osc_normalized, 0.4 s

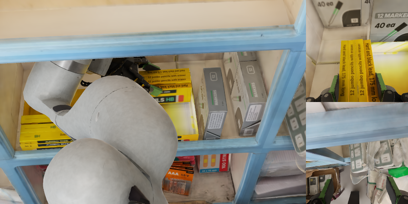R 351 -365 307, 50 0 -87, 1 -100 1, 88. L 538 -19 63, 9 -79 -61, -99 -11 -1, 61. Camera -130 -36 941, 57 2 -82, 4 -100 0

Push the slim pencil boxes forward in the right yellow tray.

[0.000, 0.000, 0.000, 0.000, 0.000, 0.000, -1.00, 0.001, -0.002, -0.002, 0.000, 0.000, 0.000, 0.49]
